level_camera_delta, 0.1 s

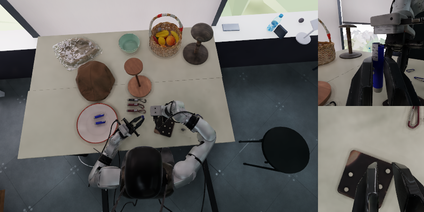R 2 897 217, -50 86 -6, -6 4 100, 17. L -81 837 196, 76 -26 60, 63 2 -78, 12. Camera 989, 1 95 30, 100 -1 0

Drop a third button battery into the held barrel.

R519542510503506499501 L500500500500500500488
